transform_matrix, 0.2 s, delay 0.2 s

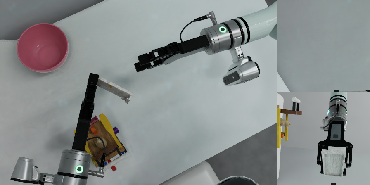R 355 -73 322, 13 99 7, -13 -6 99, 55. L 367 37 305, 80 -60 -5, -8 -19 98, 43. Camera 171 35 949, 21 -11 -97, -47 -88 0
right matrix: -0.982 -0.134 0.132 0.355 0.140 -0.055 0.989 -0.073 -0.125 0.989 0.073 0.322; gripper: 0.055
left matrix: 0.599 -0.083 0.796 0.367 0.776 -0.186 -0.603 0.037 0.198 0.979 -0.047 0.305; gripper: 0.043

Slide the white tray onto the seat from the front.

right matrix: -0.982 -0.134 0.132 0.355 0.140 -0.054 0.989 -0.073 -0.125 0.989 0.072 0.321
left matrix: 0.602 -0.116 0.790 0.365 0.786 -0.092 -0.612 0.026 0.143 0.989 0.036 0.306; gripper: 0.000
